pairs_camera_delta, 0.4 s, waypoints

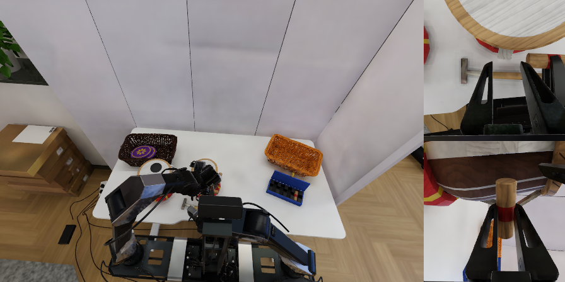R 1 237 856, -1 -69 73, 4 -72 -69, 17. L -55 204 833, 5 22 97, 99 13 -8, 30. Camera 928, 2 -65 -76

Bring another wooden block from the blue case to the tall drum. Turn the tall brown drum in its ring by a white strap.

R: position x=-2 y=+0 z=+0 rotation rx=+0.0 ry=+1.4 rz=+0.1 grip=-12 | L: position x=+0 y=+0 z=+6 rotation rx=-0.2 ry=+1.8 rz=+0.7 grip=+1
